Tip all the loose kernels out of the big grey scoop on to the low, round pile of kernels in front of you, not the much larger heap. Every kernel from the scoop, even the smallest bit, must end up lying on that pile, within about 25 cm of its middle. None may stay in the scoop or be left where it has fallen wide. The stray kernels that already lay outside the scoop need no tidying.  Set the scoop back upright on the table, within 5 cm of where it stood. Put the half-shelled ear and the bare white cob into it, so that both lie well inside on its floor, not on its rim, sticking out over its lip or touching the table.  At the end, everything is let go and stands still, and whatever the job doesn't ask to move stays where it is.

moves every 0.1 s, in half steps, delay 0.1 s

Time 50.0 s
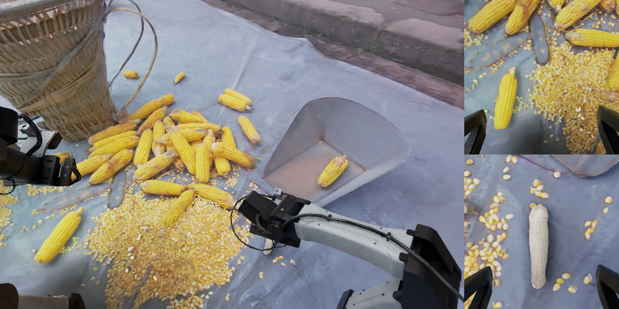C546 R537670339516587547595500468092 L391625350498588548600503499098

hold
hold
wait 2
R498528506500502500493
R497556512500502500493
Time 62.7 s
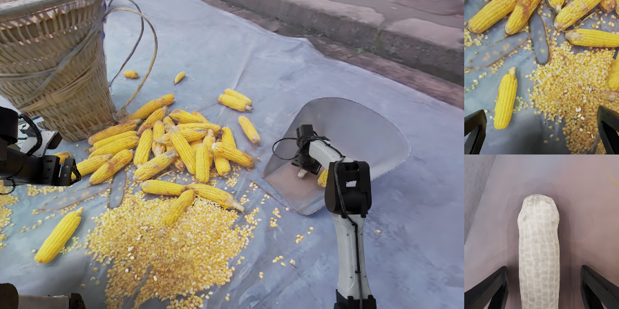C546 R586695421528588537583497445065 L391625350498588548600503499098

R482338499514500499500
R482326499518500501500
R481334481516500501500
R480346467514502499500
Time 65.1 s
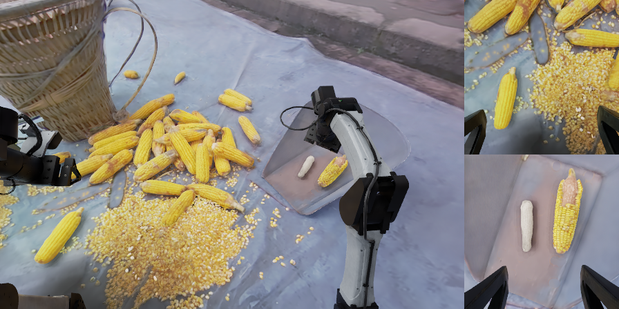C546 R583643403528586542583500445065 L391625350498588548600503499098

R500504500
R500504500
R500504500
R498504500
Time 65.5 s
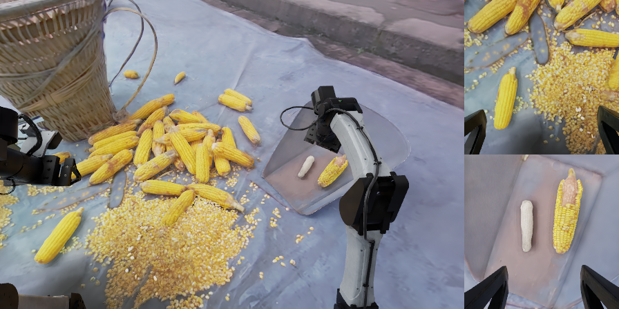C546 R583643403528586542583500445065 L391625350498588548600503499098

hold
R500504500
R500504500
hold
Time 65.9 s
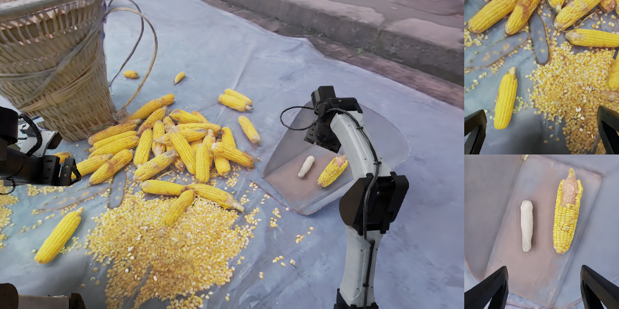C546 R583643403528586542583500445065 L391625350498588548600503499098

R500504500
hold
R500504500
hold
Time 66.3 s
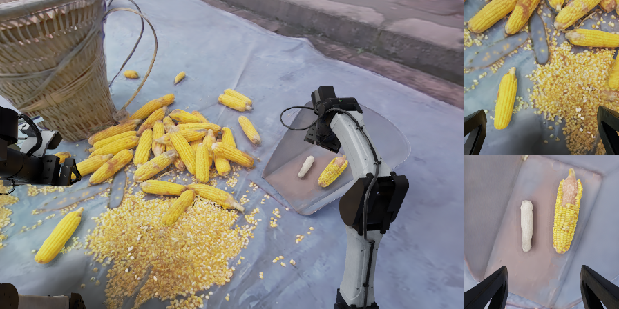C546 R583643403528586542583500445065 L391625350498588548600503499098

done
